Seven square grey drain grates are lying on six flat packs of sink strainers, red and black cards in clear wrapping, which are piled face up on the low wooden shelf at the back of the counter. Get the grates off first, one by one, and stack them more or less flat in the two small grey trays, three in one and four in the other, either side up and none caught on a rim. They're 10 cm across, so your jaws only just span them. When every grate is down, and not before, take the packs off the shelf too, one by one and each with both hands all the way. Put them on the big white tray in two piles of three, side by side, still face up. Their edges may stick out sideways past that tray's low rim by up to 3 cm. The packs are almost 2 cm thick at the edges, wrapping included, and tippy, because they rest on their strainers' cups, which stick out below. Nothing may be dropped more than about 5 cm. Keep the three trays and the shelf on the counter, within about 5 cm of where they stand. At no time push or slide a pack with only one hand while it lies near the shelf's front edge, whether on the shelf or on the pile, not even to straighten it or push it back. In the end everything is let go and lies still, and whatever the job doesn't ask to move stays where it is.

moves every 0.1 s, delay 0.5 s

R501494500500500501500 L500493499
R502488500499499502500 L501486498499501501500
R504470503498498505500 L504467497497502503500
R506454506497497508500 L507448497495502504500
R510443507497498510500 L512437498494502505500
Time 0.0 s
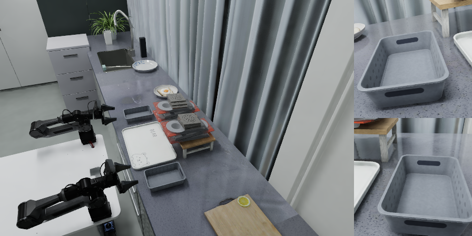C535 R450717446591509541541497409105 L398723577593515534533512406104

R515440507497499510500 L516435500493502506500
R521442508496501511500 L521438502493502507500
R526445509495502510500 L525440504492501507500
R531449513495503510500 L532443506493500507500
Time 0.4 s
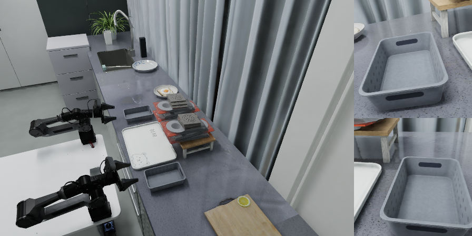C535 R451712447590513542542497410105 L398718577592518534532512406104

R535451516495503509500 L537445508494500508500
R539455521495503509500 L543450508495499508500
R541458523495505509500 L547453509495498508500
R538467523496506507500 L545462509495497506500
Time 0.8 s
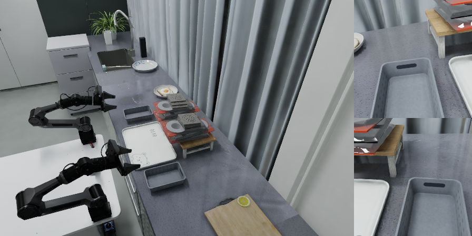C535 R455692450588524542543500410105 L403697577591526531530508405104

R534473520496506505500 L541469508496497505500
R530477517497506504500 L537474506497497504500
R529479518497506503500 L537477506498497504500
R528478518497507501500 L537477506499497503500
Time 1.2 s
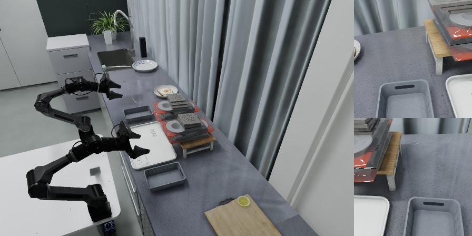C535 R467676457585537538541500409105 L415680580588537529530504405104

R527480517497507501500 L535477505499497503500
R525481518498506499500 L536479504499497501500
R523481519499505498500 L536481502499497500500
R522481518499505497500 L535481501
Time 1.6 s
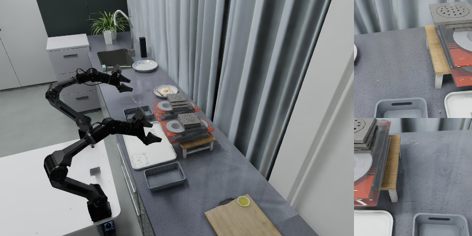C535 R478671466582546533537500407105 L428673582584545529532502405104

R521481519500504496500 L535482500
R519482520500504496500 L534482499
R518481519500503495500 L533481499501499497500
R516482519501504495500 L532482498501499497500
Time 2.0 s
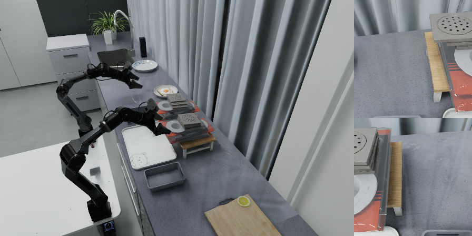C535 R490668478581552527533499405105 L444669584580551531535501406104

R515482519501504494500 L532483497501498496500
R513481516501504494500 L528483496501498496500
R506477504501504494500 L514480497501498495500
R503476499502503494500 L508478497501499495500
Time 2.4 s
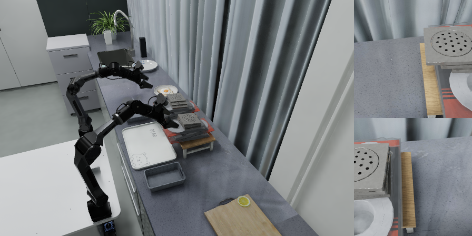C535 R499669490581553526531499405105 L460670584579553531536501407104

R502474497502504493500 L505475498501499494500
R502472497502504493500 L505474498502499494500
R501472495502504493500 L502475498502499494500
R498470492502503493500 L499473498502499494500
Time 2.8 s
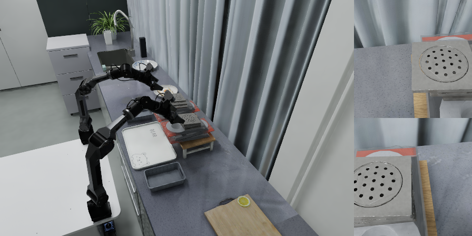C535 R506673503580554525531498405105 L474673583578555530536500407104

R497468489502503493500 L496471499502498494500
R497466486502504493500 L493468499502498494500
R496465485502504493500 L491468499502498494500
R495466485502504493500 L490468499502499494500
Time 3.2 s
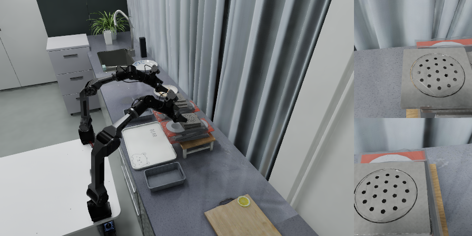C535 R509676509580554525530498405105 L481676583577556530536500407104

R495466485502504492500 L491468500502499494500
R495465484503503492500 L490467500502499493500
R495462482503503492500 L487466500502499494500
R494460480503503492500 L486465500502499493500
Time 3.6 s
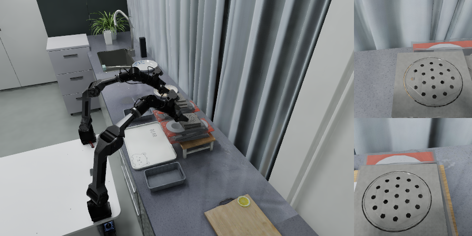C535 R511678513580554525531498405105 L485678582577556530537500407104

R494460480503503492500 L485464500502499493500
R494460480503503492500 L485464500502499493500
R494459479503503492500 L485464500502499493500
R493463481503503493500 L486468500501499494500
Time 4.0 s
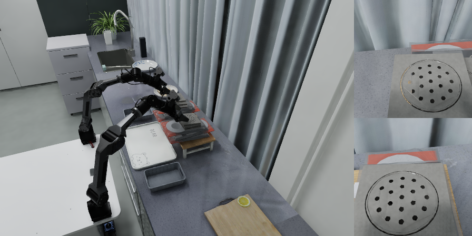C535 R511680515580554524530498405105 L487679582577556530537500407104

R493469484503502495500 L489475501501499495500
R495481489502501497500 L494488501
R498494495 L498498500
L501503500
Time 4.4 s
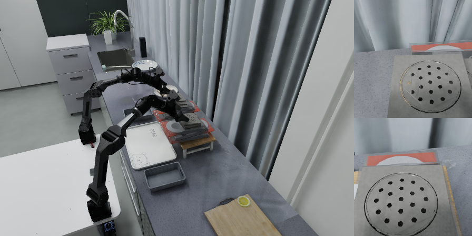C535 R512679515581553524530497405105 L487677582577556531537500407104

R501505501 L501504500
R501505501 L501503500
R501505501 L501503500
R501505501 L501503500
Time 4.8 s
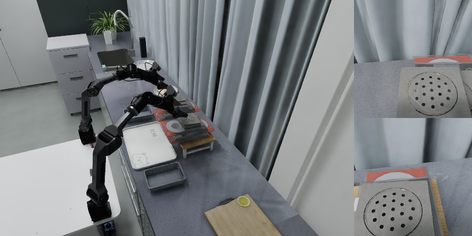C535 R510669510585547524528499404105 L483669582580551532538499407104

R501504501 L501503500
R501502501 L501503500
L501503500
L501503500
L501502500
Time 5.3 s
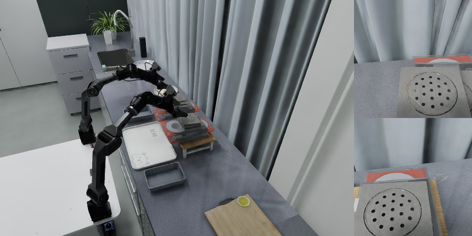C535 R510669510585547524528499404105 L483669582580551532538499407104

hold
hold
hold
hold
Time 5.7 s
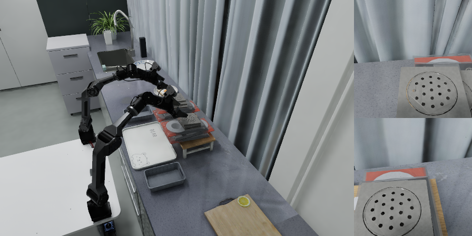C535 R510669510585548524528499404105 L483669582580551532538499407104

hold
hold
R501501501
R502504502500500501500
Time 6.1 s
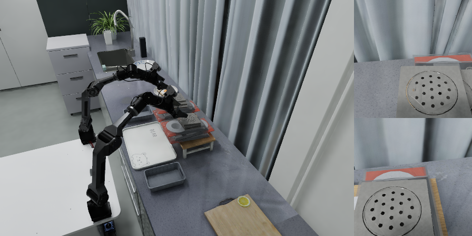C535 R510669510584548524528498404105 L484670582580551532538499407104

R503511506
R505518510500500502500
R505522513
R505523513500500502500
R503519511500499502500
R501515510
R500512509500499501500
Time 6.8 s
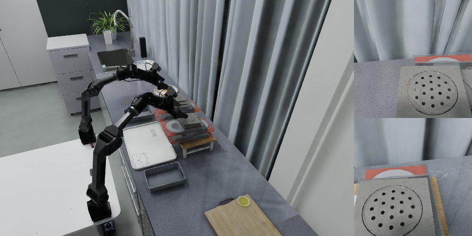C535 R511671511584549523528498404105 L484670582580551532538499407104

R500510509
R499509508
R499507507500499501500
R498504505
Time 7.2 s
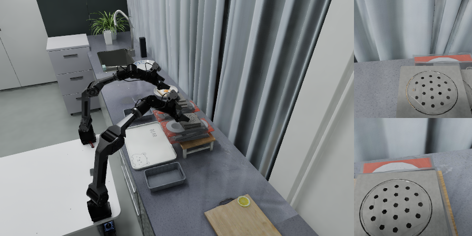C535 R513678514583551522527498404105 L484670582580551532538499407104

R498504505
R498504506
R498503505
R497502504
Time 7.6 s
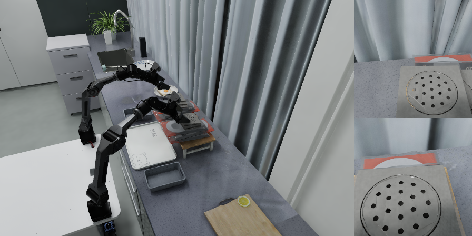C535 R514682516582552522527498404105 L484670582580551532538499407104

R497501503
R496499503
R496499502
R496499502
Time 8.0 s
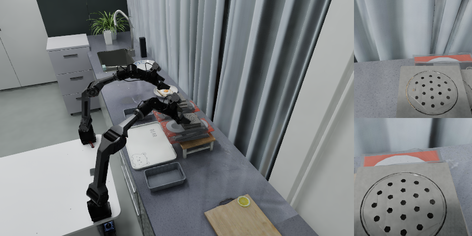C535 R514685517582553522527498404105 L484670582580551532538499407104

R497499502
R498497501
R499497500
R500497499
R500497499
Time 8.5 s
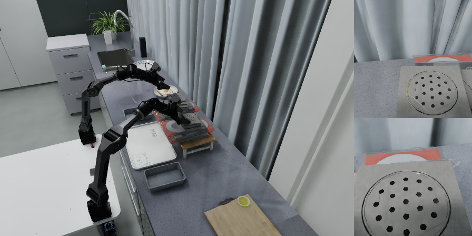C535 R514686518582553523528498404105 L484670582580551532538499407104

R500497499
R500497499
R500498499
R500498499
R500498499
R500498499
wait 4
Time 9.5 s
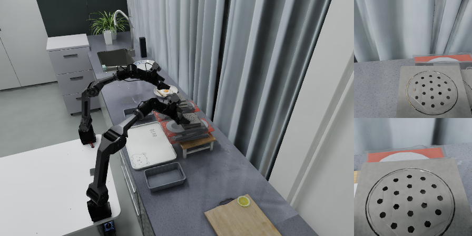C535 R514686518582553523528498404105 L484670582580551532538499407104

R500502500
R500503500
R500506500
R500509500
R500510500
R500509500
R500508500
R500506500
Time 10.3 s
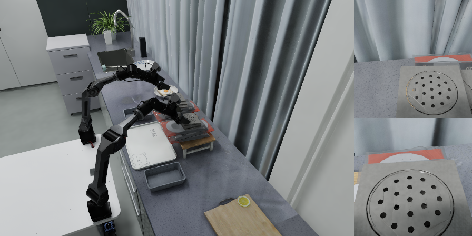C535 R514685518582552523528499404105 L484670582580551532538499407104

R500504500
R500503500
R500503500
R500503500
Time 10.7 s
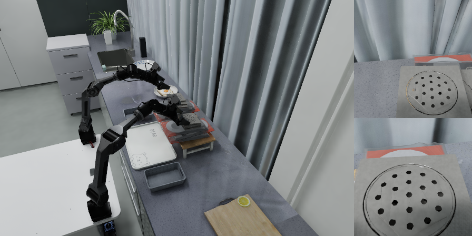C535 R514688518582552523528499404105 L484670582580551532538499407104

R500503500
R500503500
R500502500
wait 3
R500501500500500501482
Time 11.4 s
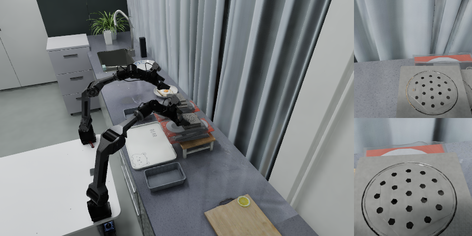C535 R514688518582552523528499404105 L484670582580551532538499407104

R500501500500500501482
R500501500499500500487
R500501500500500501487
R500501500500500501487
hold
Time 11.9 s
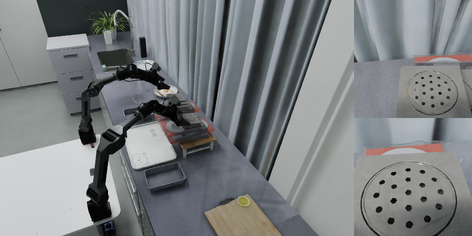C535 R514688518582552523528499404102 L484670582580551532538499407104

hold
R500499500
R500498499
R499492498
R498486498
R499483487499500500490
R499481476499499500490
R500485464499499501490
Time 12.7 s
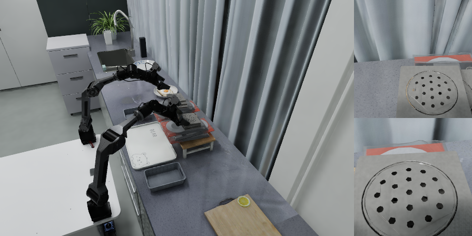C535 R513688518582553523528499404100 L484670582580551532538500407104

R500486455499500501490
R499490453499500502490
R497493456
R495495458501498501490
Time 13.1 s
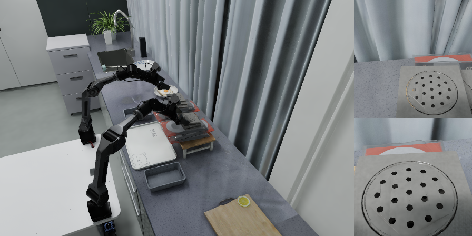C535 R513686516580555523528498404100 L484670582580551532538500407104

R494497460
R496497474
R495502476501499500490
R492507473501499502490
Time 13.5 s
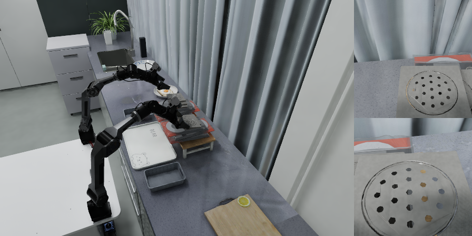C535 R513683501579558520527497404100 L484670582580551532538500407104

R491511469501499503490
R490518471500499504490
R489526476499499505490
R489532480499498506490
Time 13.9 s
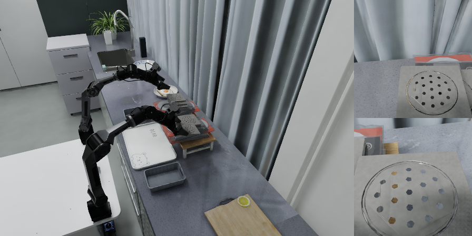C535 R510682488577560520528497404100 L484670582580551532538500407104

R489536482499499508490
R488537483499499508490
R487538484499499509490
R492528491500499506490
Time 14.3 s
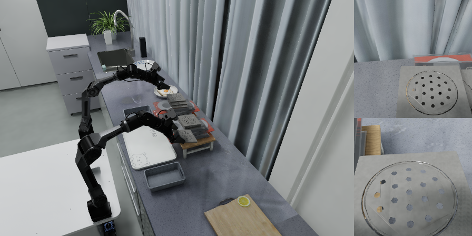C535 R506685476575564519528496404100 L484670582580551532538500407104

R491528492501500506490
R489531490501500507490
R487535488501501508490
R490531491501501507490
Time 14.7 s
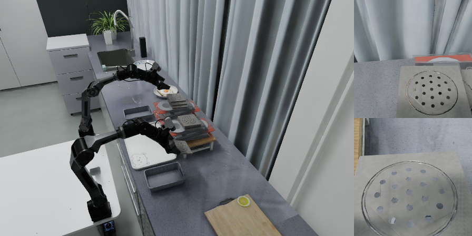C535 R500695467569571516529494404100 L484670582580551532538500407104

R491527494501501506490
R493523496501500506490
R493522497502500506490
R494521498502500506490
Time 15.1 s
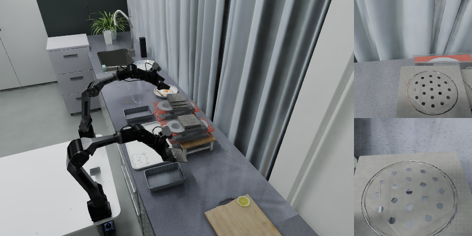C535 R495703462564576515529494405100 L484670582580551532538500407104

R495520499502501505490
R497518500502501504490
R498517500502501504490
R499516501502501504490
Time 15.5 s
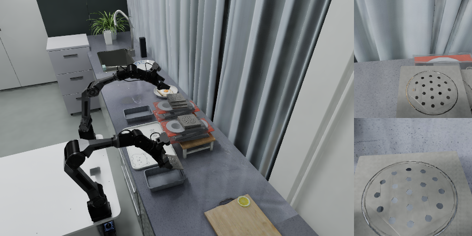C535 R491708458560579513529494405100 L484670582580551532538500407104

R499516501502501504490
R498517501502501505490
R499515502502501504490
R500513503502501504490
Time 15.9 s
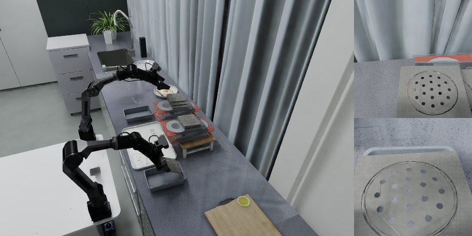C535 R488712456558581513530494405100 L484670582580551532538500407104

R501512503503501504490
R502512504503501503490
R502512504502501503490
R502512504502501503490
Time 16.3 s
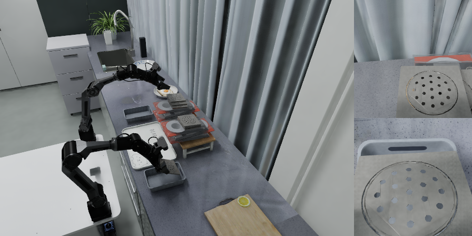C535 R487713455557581513530494405100 L484670582580551532538500407104

R502510503502501503490
R501509503501501503490
R501506501
R501503500
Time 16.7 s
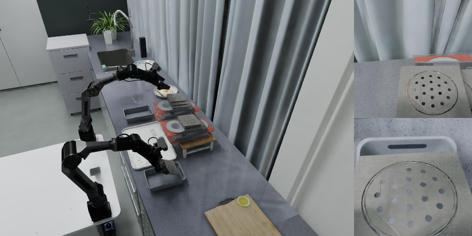C535 R486714455556582513530495405100 L484670582580551532538500407104

hold
hold
hold
hold
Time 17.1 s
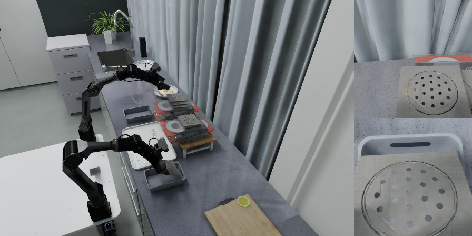C535 R487715456555582514529497404100 L484670582580551532538500407104

R499502500 L501503500
R499504500 L502505499
R497511499 L506513498499501501500
R495517498 L510519497
R494521497500501500490 L513524496499501502500
R494521497 L515527495
R496512498 L510519497
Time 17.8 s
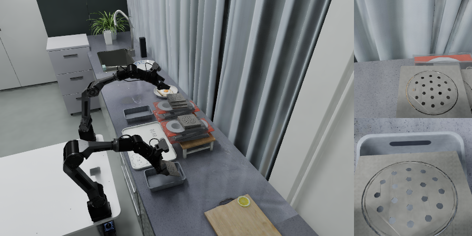C535 R487717456554583514529497404100 L484670582580551532538500407104

R497507499 L509516497499501501500
R498505499 L508514498
R498505499 L508514498500501501500
R498503500 L505511498
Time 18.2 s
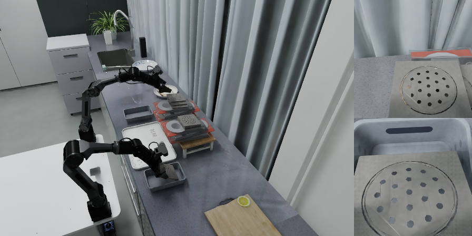C535 R485722455553583514529497404100 L486675581579552531537499407104

L504509498
L503507498
L504506499499500500500
L504507499
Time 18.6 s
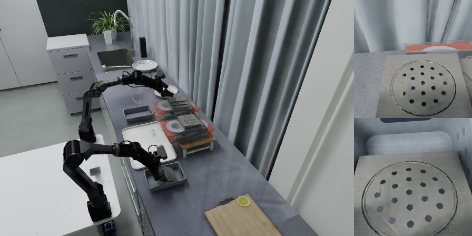C535 R484726455553583513527498404100 L489682580578554530536499407104

L504507499
L502503499
L501502499
L501503499
